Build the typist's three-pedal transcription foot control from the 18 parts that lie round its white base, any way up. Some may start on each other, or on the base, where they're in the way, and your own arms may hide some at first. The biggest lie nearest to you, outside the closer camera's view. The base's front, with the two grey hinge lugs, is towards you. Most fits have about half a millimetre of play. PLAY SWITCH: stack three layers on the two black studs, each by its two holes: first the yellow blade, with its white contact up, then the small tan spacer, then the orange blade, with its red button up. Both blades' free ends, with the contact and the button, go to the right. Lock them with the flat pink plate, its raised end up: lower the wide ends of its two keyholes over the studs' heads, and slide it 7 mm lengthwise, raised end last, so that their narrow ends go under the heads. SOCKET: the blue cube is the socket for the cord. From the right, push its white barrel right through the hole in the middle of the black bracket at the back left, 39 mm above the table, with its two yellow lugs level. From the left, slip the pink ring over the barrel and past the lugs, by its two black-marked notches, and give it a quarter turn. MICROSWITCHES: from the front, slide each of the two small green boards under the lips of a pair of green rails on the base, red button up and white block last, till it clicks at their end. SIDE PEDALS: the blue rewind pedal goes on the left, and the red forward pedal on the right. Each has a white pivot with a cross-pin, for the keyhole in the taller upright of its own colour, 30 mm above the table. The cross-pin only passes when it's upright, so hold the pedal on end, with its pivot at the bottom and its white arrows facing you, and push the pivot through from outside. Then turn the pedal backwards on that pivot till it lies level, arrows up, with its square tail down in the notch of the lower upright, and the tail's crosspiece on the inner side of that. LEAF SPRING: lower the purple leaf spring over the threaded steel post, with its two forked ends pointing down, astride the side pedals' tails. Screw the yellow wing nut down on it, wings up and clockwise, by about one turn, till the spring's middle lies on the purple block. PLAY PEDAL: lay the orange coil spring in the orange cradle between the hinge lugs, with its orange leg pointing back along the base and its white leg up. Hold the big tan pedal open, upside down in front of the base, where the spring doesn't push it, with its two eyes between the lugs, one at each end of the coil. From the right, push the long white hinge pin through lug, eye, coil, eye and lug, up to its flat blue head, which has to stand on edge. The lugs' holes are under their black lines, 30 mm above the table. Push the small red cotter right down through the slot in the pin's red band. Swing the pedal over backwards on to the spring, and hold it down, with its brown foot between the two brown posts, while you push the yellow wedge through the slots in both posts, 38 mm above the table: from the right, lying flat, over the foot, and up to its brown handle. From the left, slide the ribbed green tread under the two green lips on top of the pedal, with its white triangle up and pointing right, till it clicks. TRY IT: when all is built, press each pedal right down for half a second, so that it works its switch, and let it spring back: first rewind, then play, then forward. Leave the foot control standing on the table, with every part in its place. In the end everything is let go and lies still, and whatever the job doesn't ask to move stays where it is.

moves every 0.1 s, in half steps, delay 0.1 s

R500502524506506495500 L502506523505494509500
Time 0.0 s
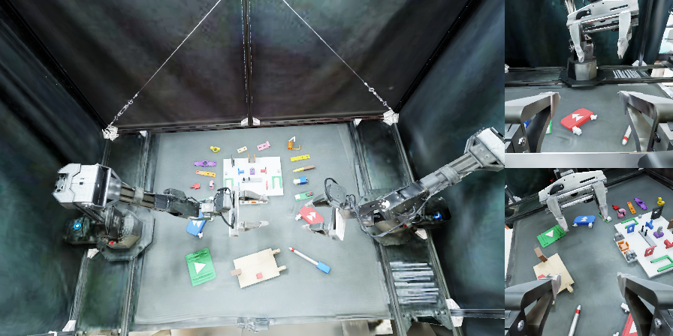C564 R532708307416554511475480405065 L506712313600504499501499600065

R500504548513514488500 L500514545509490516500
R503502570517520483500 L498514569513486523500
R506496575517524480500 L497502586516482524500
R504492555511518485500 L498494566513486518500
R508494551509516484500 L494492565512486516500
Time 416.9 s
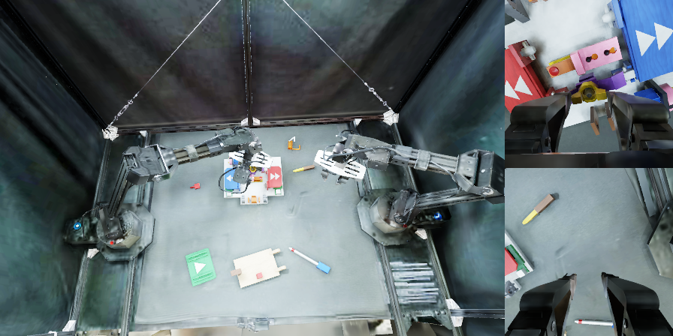C564 R558722341500600499410500544028 L494747367500600501591500458037

L496502501499612499490
L496500501499570499490
L496502501497526500490
hold
hold
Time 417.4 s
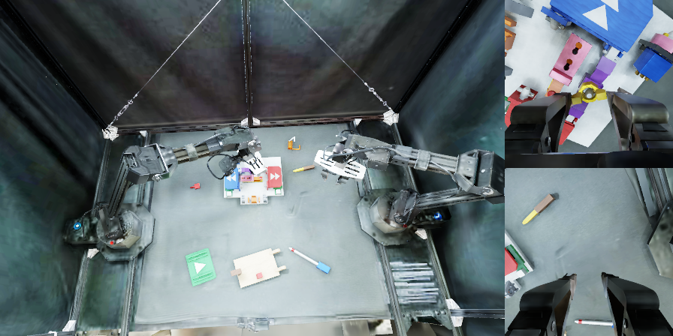C564 R558722341500600499410500544028 L494748366500600500553500415037

hold
L499498501500500500514
L501496501500500500510
L501490501500500500508
L500484503
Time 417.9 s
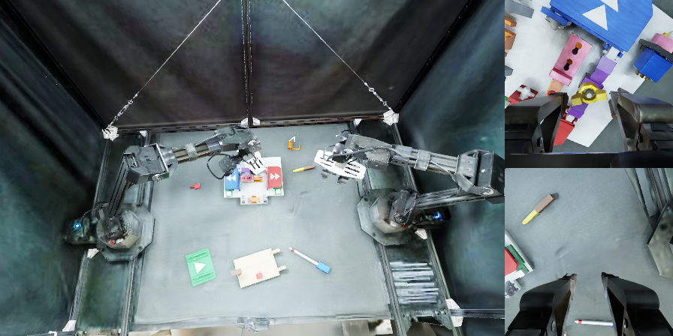C564 R558722341500600499410501544028 L494748366500600500552500415046

L500478506500498500505
L500476506500496500505
L503478506501452499500
L503484506501408499500
L503484506501386499500
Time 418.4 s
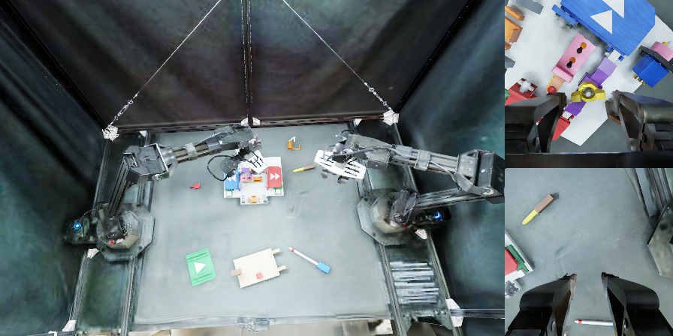C564 R558722341500600499410501544028 L493746367499600499568500427051

L504484502501384499500
L506484500501384499500
L507486499501382499500
L504490499500382500500
L506492500500382500500
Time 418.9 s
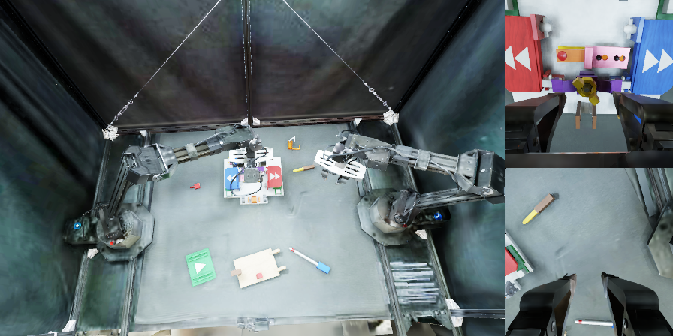C564 R558722341500600499410501544028 L492745367499600500599501515051

L506496500500384500500
L506496500500384500500
L506494500500384500500
L506496500500382500500
L507496502500382500500
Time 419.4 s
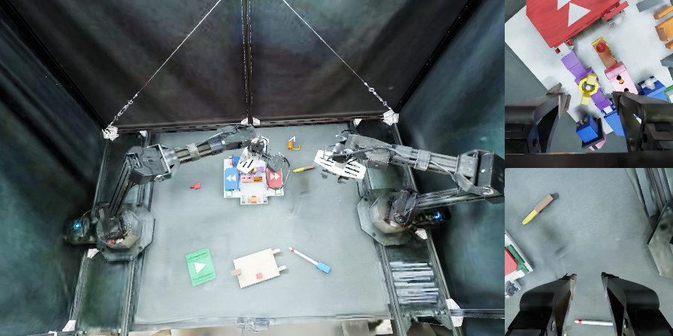C564 R558722341500600499410501544028 L492744367499600499544501590051

L507494502500382500500
L505494503501382499500
L504494504501382499500
L503496506500382500500
L504496507500382500500
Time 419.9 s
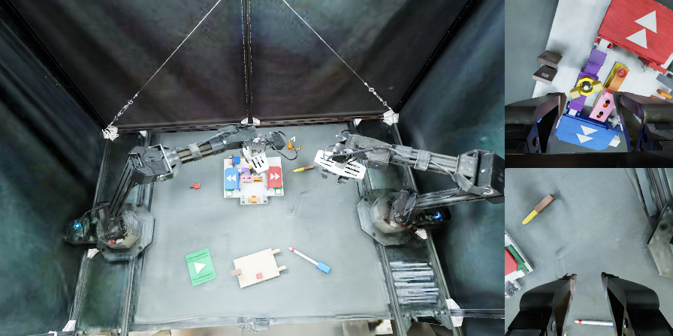C564 R558722341500600499410500544028 L493745364499600499450501587051

L504496510503380500500
L501496513503380500500
L499494514503380500500
L498494515501380501500
L495494515501380501500
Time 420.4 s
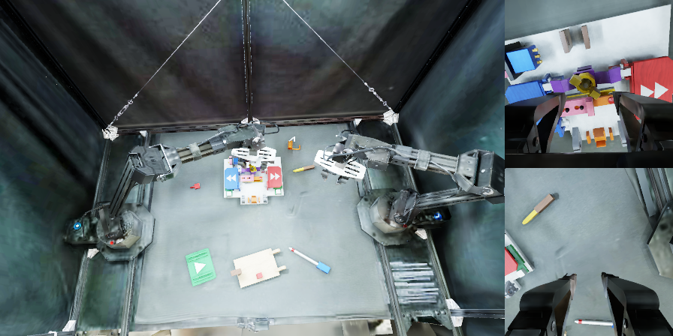C564 R558722341500600499410500544028 L494745364500600499400500507051

L495494512501380501500
L494498511503426500483
L494502511501470499483
L497500511503492497490
L498502513
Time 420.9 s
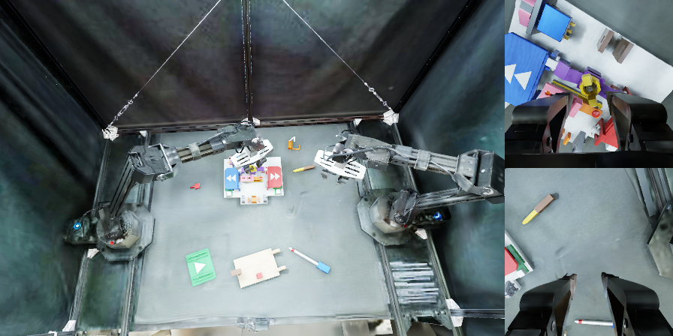C564 R558722341500600499410500544028 L494747364499600498414498449035

L495498512
L494500511
L495500512
L495500512
L495500512
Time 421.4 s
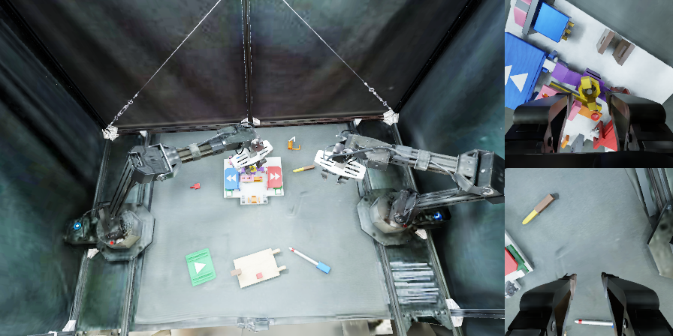C564 R558722341500600499410500544028 L495748364500600499414499449034

L494500511
L494500511
L494498511
L494498511
L494498511
L494498511
L494498511
L494498511
L495498510
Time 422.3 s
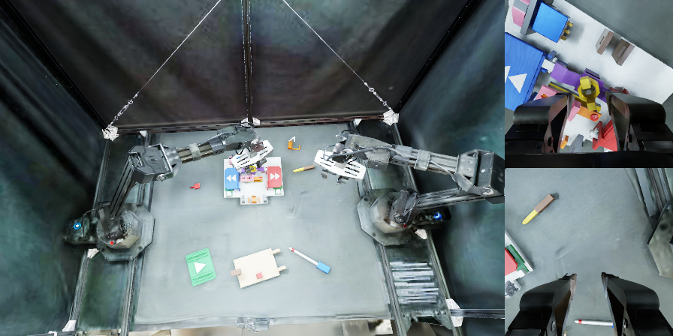C564 R558722341500600499410500544028 L495748364500600499414500448034

L495498510
L495498507
L497498505
L497498505
L497498505
L497498505
L497498505
L497498505
L497498505
L497498505
L497498505
L497498505
L497498505
L498498504
hold
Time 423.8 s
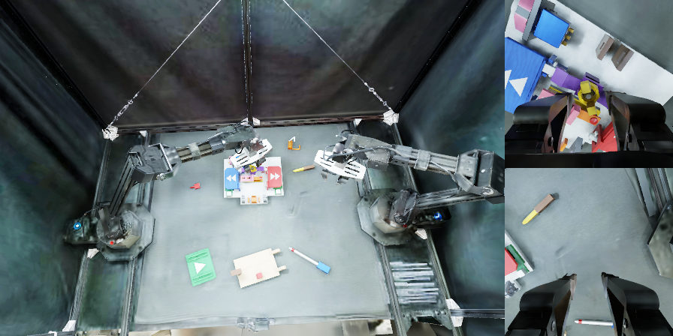C564 R558722341500600499410500544028 L494749366500600500415500448034

hold
hold
hold
hold
L500498497500502500466
L500498497500502500466
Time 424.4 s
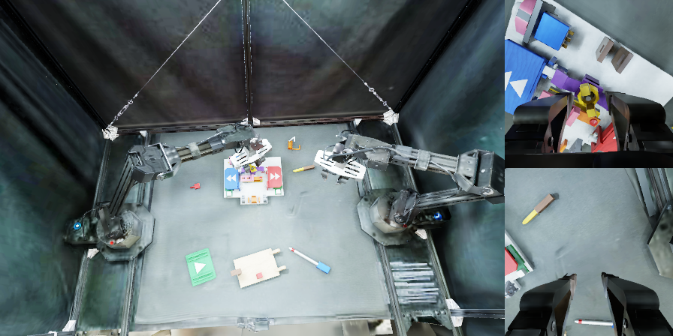C564 R558722341500600499410500544028 L494749366500600500415500447029

L503496500501500499477
L503496497501502499478
L503496497500502500478
L501496499
hold
L504496499
L503496500
L503496500
L504496499
L503498497
hold
L503496500
L504496499
L503496497
L503498497
L504496499
L504496499
L504496499
hold
L503498497
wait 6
L501500501501542499490
L501500501501584499490
L503500500501606499490
L501500499501612499490
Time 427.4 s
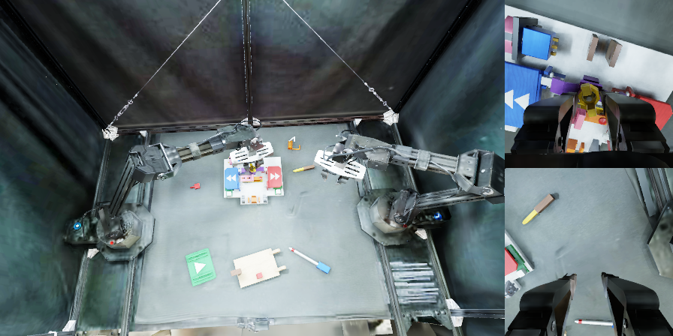C564 R558722341500600499410500544028 L494749366500600500402500479023

L501498499501612499490
L503496500501610499490
L503498500501610499490
L501498499501612499490
L501496499501612499490
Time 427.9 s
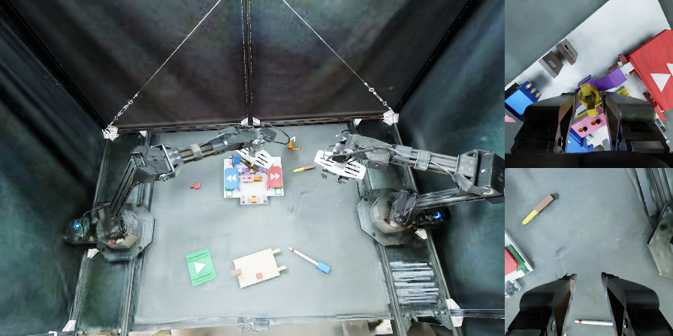C564 R558722341500600499410500544028 L493749366500600500424500565023

L501498499501610499490
L501496499501610499490
L501498499501610499490
L500498497501610499490
L500496497501610499490
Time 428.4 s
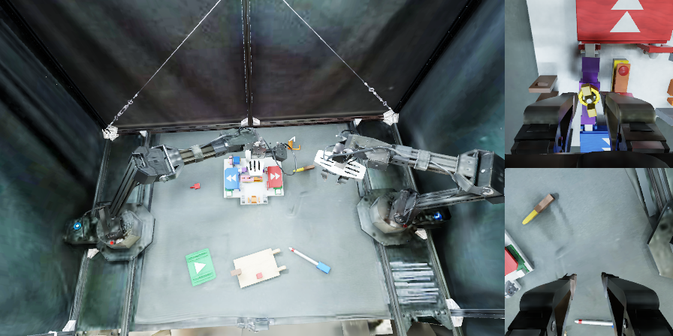C564 R558722341500600499410500544028 L493750366500600500506500600023

L499496499501610499490
L500500500500500500490
L500500500500500500490
hold
L501500501499512499490
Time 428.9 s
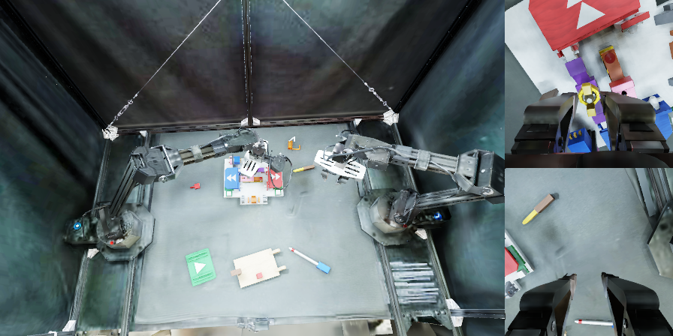C564 R558722341500600499410500544028 L493750366500600499542501591023

L501500499
hold
hold
L501500499500502500514
L501500499500502500508
L501500499500500500505
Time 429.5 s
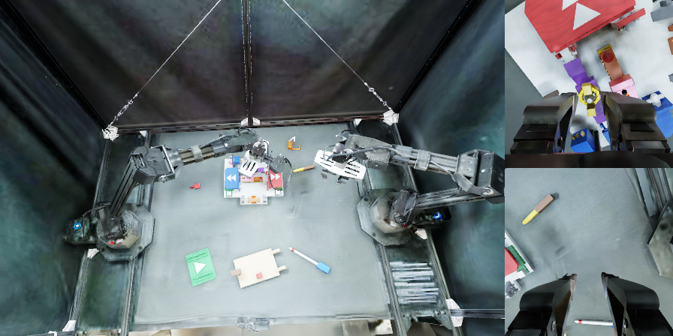C564 R558722341500600499410500544028 L493750367500600499545501589027

L500504494
L502504496
L502504496
L503494495500500497500
L507486493500498494500
L506484492
L503482492500496497500
L503484492
L503488492
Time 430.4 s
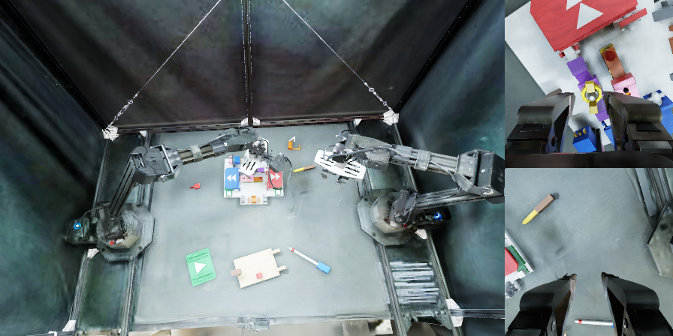C564 R558722341500600499410500544028 L493749367500600499545500589030

L502492496
L500496497501498499500
L499498496
L499498496
L500498494
L500496494
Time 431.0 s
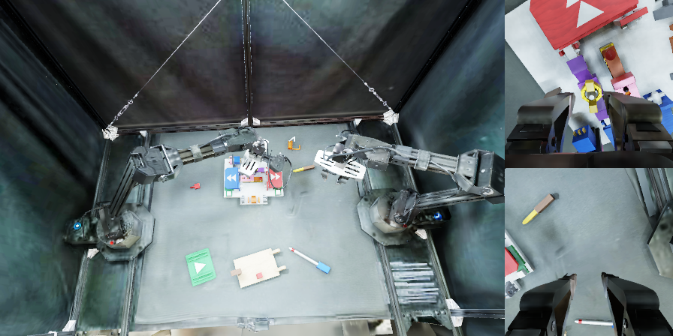C564 R558722341500600499410500544028 L493749367500600500544500590030

L500496494
L500494494
L499496496
L500496494
L499496493
L500496494
L500496494
L500496494
L500496494
L500496494
L500496494
L503496495
L503496495
L503496495
L500496497
L500496497
L500496497
L500496497
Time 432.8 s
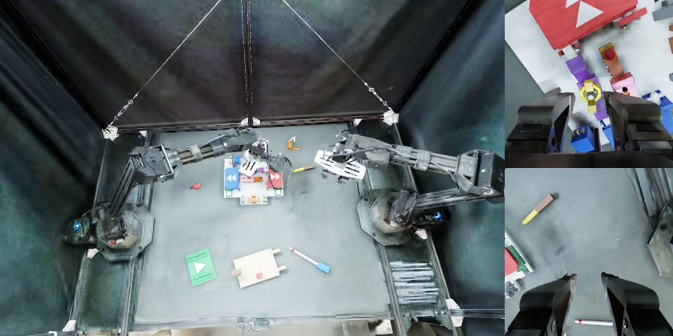C564 R558722341500600499410500544028 L493749367500600500544500590030

L500496497
hold
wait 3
L501500499500500500494
L500502497499500501494
L500502500499500501487
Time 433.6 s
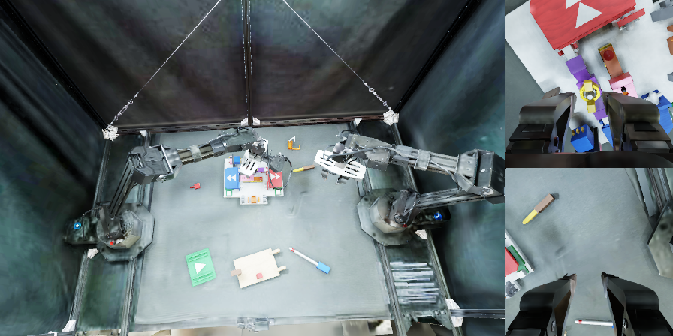C564 R558722341500600499410500544028 L493748366500600500544500590026

L501500501500500500487
L501500501500500500488
L501500504500500500494
L500500503500500500494
L501500504500500500494
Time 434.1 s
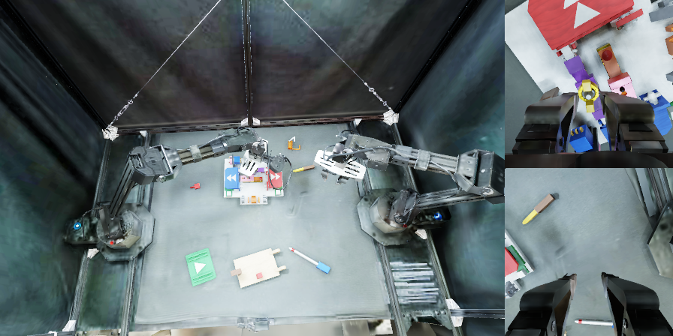C564 R558722341500600499410500544028 L493748366500600500544500590022

L503500503500500500504
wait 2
L501502501500544500500
L501502501501586499500
L500502500501608499500
L500502500501612499500
L500502500500596500500
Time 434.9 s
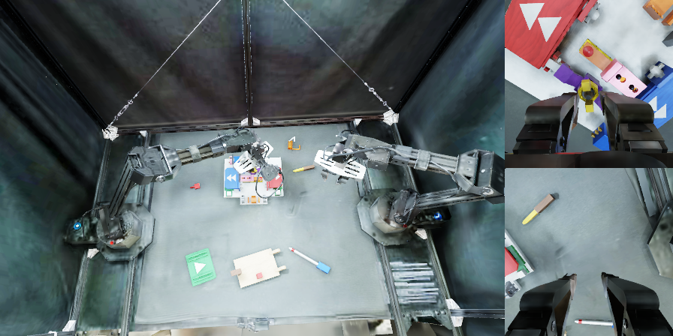C564 R558722341500600499410500544028 L493749366500600500583501556021

L499502499500580500500
L499502499500556500500
L499502501499542499500
L500500500499536499500
L497502500499534499500
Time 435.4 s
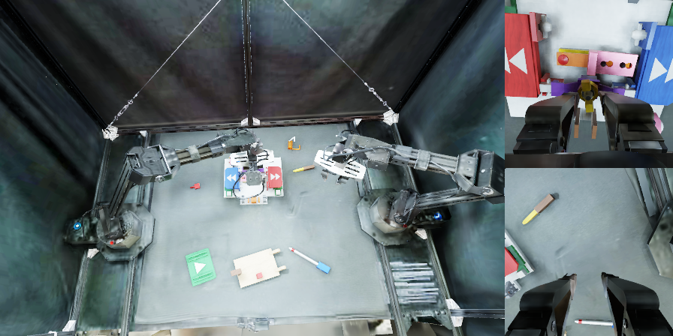C564 R558722341500600499410500544028 L493749367499600500600501506021

L497502500500532500500
L497502500499532499500
L497500500499534499500
L499500499499534499500
L497502500500534500500
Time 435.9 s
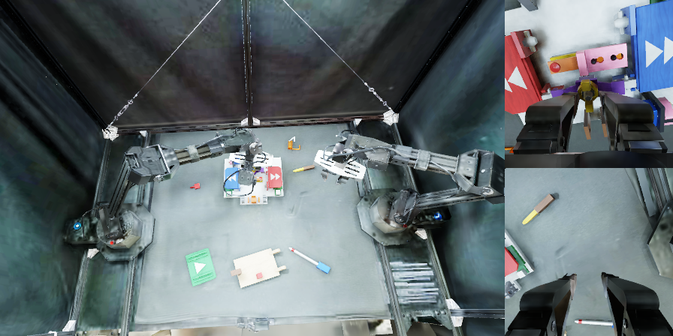C564 R558722341500600499410500544028 L493749367500600500598500479021

L497502500499534501500
L497502500499534501500
L499500499500534500500
L497500500500534500500
L497502497499534501500
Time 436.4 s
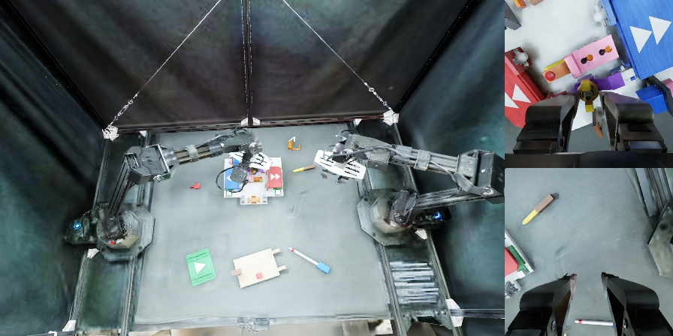C564 R558722341500600499410500544028 L494749367500600500589501454021

L496502498499534501500
L497502497499534501500
L496502498499536501500
L500500500500500500500
L500500500500500500500
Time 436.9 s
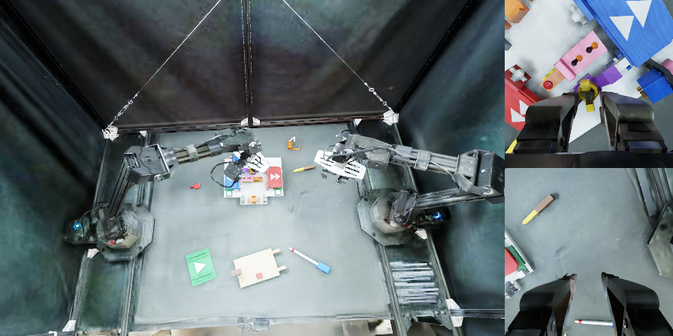C564 R558722341500600499410500544028 L494749367500600500576500435021

hold
hold
hold
hold
hold
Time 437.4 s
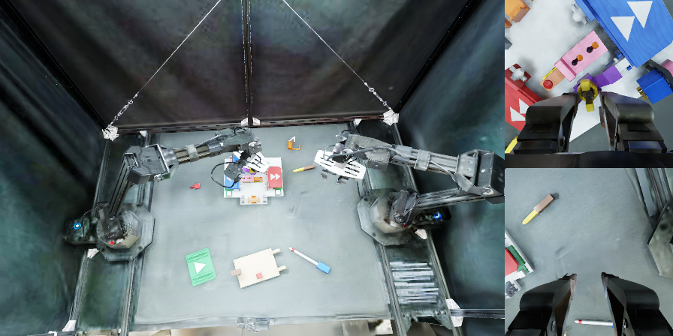C564 R558722341500600499410500544028 L494749367500600500577500436021

hold
hold
R484500515501510501500 L500500500500500500514
R467500529501522501500 L500500500500500500512
R453498547501534501530 L500476500500500500507
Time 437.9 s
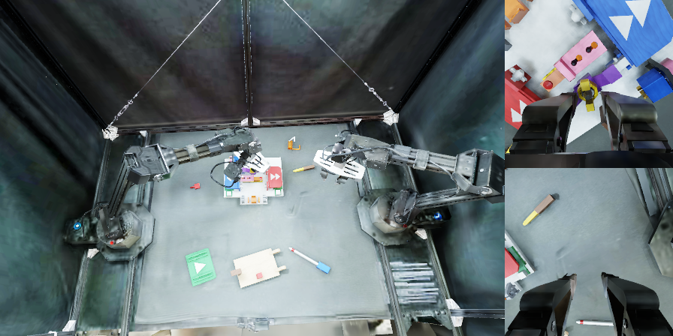C564 R557722342500600499411501546028 L494749367500600500576500435028

R448500559501540501530 L503452500
R450502558501538501517 L487432509500488500500
R457504554501534501500 L472428514500480500500
R463504546501530501500 L465432518500474500500
R463506549501530501500 L452440527501466499500
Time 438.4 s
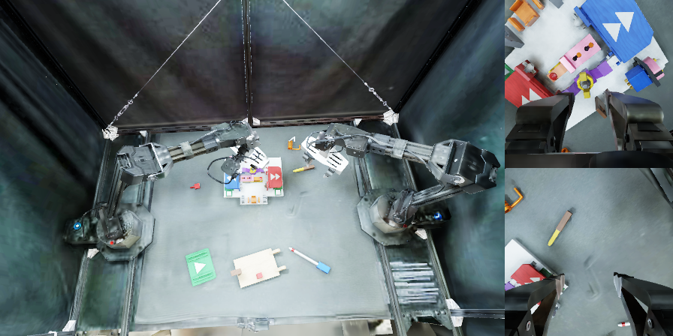C564 R547724353501600499427501569057 L491738367499600500578501438031

R461508556501532501500 L439450533500460500500
R469504549501528501500 L445468528499466501500
R469508552503530503500 L439474525497464503500
R466510558503534503500 L431474522498460504500
R473508548501526504500 L442480517500468503500
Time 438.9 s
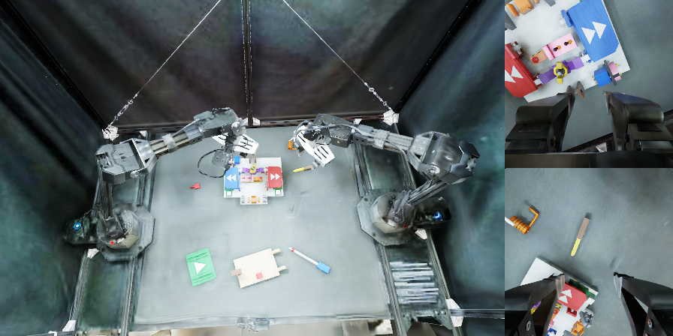C564 R540727363501600499445501583057 L481726371500600501591500459031

R474510552500528503500 L440480516500466503500
R473514559501534501500 L431480516497460503500
R479510548501526501500 L443486514497468503500
R480514553503528503500 L437486513497464503500
R475518562503534503500 L430486509497460503500
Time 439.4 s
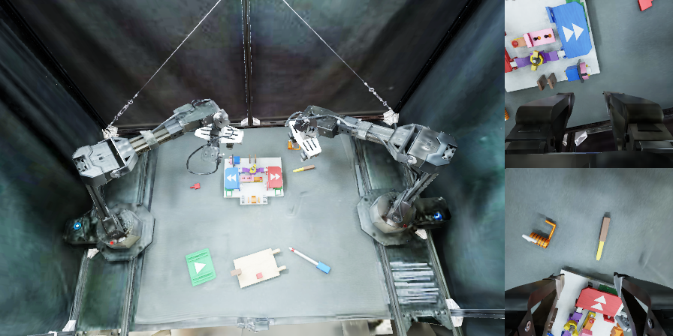C564 R535731374501600499464502593057 L468719374501600501598500481031

R480512550503526503500 L443490508497468503500
R484516554503528503500 L440492508498466504500
R484524563503532503500 L433492503498460504500
R486516553501526504500 L445494504497468503500
R493524552500524503500 L438494502497466503500
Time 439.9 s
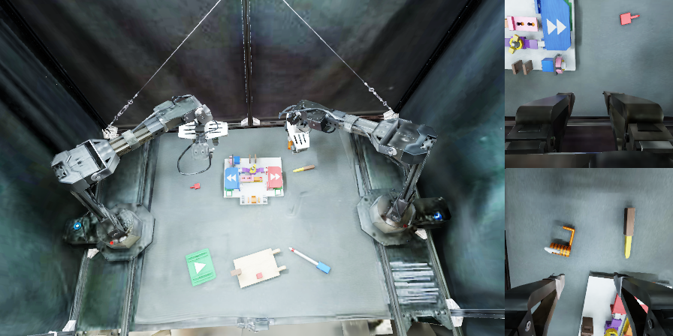C564 R531738385501600499485501599057 L456714374501600501600499505031

R491532553501528504500 L428494497497458503500
R493522541503520503500 L445500498497468503500
R497516527503512503500 L441502497496466504500
R502516520503506503500 L432502493496458504500
R502508514 L448502496496468504500
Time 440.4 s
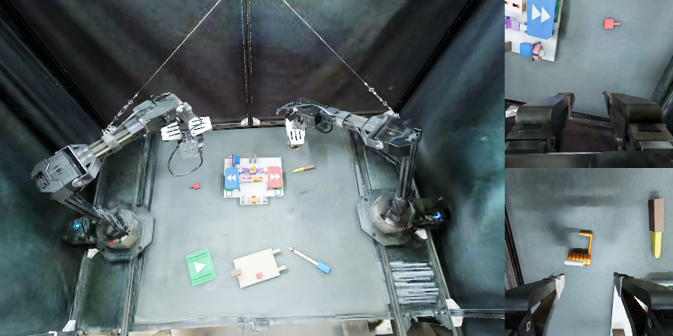C564 R530745393500600499499501600057 L443710372501600501596499529031

R504504510 L445504493496466504500
R507508507 L434508486496458504500
R507506505 L423504480496452504500
R506500500 L422506479496450504500
R506494500 L425516476496452504500
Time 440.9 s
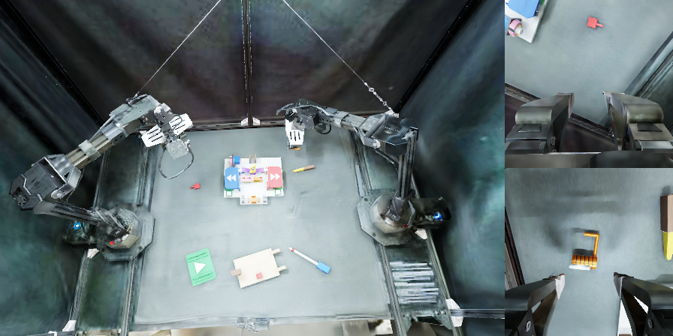C564 R530748395499600499500501600057 L429707368501600501584498555031

R506494500 L432522478496456504500
R506494500 L450524486496466504500
R506494500 L468536491496476504500
R506494500 L479544497494482505500
R506494500 L484546501494486505500
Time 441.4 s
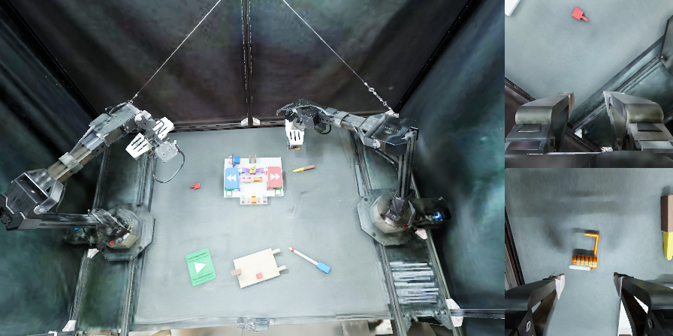C564 R530748395499600499500501600057 L417708363501600502569498573031

R504494499 L487540501496486504500
R501494499 L490536501496488504500
R500492500 L491534502496492504500
R501490501 L493534504496492504500
R500490500 L496534504496494504500
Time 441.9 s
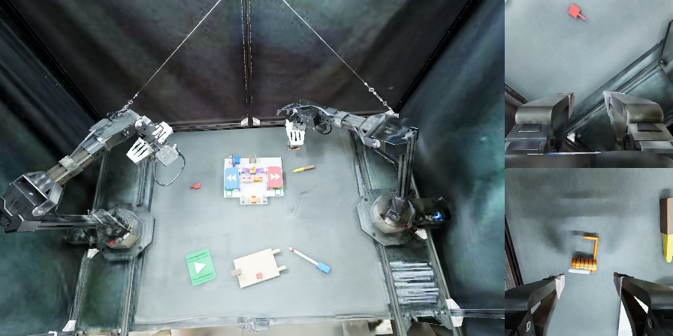C564 R531749395500600499500501600057 L416713362501600501566498575031

R499492501 L496534504496494504500
R499492501 L496530504496494504500
R499490501 L497522505496494504500
R499490501 L496520504493494504500
R499492501 L496518504494494505500
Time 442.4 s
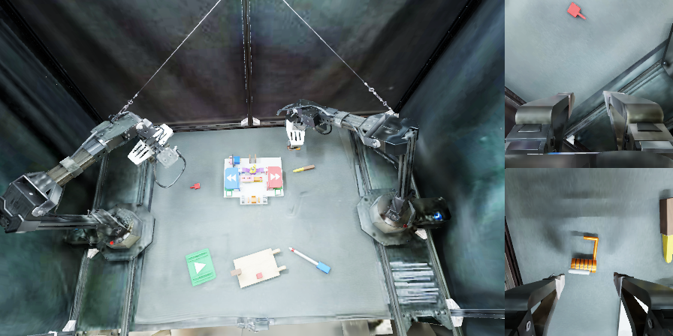C564 R531749395500600499500501600057 L416716362501600502565498576031

R499492501 L497518505494494505500
R499492501 L498518504496494504500
R499492501 L498518504496494504500
R500496500 L498518504494494505500
L497518503493494504500
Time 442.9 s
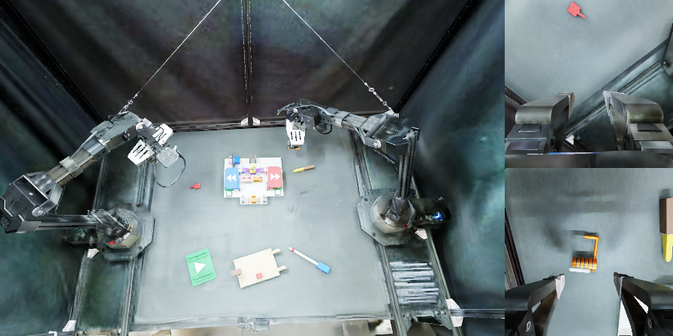C564 R531748395499600499500501600057 L415716362501600502565498576031

L498518504493496504500
L498518504496496504500
L498518504496494504500
L498518504494494505500
L497518503494496505500
L498518504494496505500
L498518504496496504500
L498518504494496503500
L498518504494496503500
L497518503494494505500
L497518503494494505500
L497518503494496505500
L498518504494496505500
L498518504496496504500
L498518504494496505500
L498518504494496505500
L500518503493494504500
R501504501 L500518503494496503500
R504510504 L498518504494496505500
R505514506 L498518504494494505500
R508518506 L498518504494494505500
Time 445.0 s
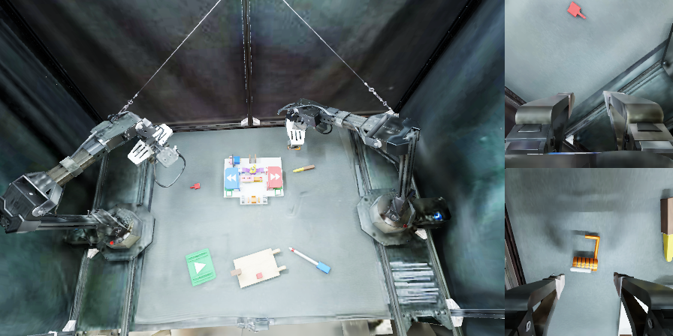C564 R531748395498600500500500600057 L415716362501600502565498576031

R505522503 L498518504496496504500
R504526499 L498518504496496504500
R504526499 L498518504494496505500
R506530497 L498518504494496505500
R504534496 L498518504494496505500
